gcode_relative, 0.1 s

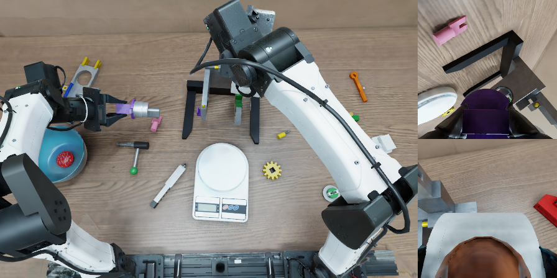R 437 -71 289, 64 -17 -75, -23 -97 3, 69. L 397 253 153, 34 -66 -66, 84 -11 54, 26. Camera 65 26 792, 35 0 -94, -3 -100 -1

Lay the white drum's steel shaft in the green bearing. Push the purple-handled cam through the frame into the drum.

T1 G91 G1 X0.8 Y9.5 Z-7.6 A0.1 B0.2 C0.9 S27.6
T2 G91 G1 X12.2 Y-14.1 Z-9.1 A-1.1 B0.5 C-0.8 S0.0
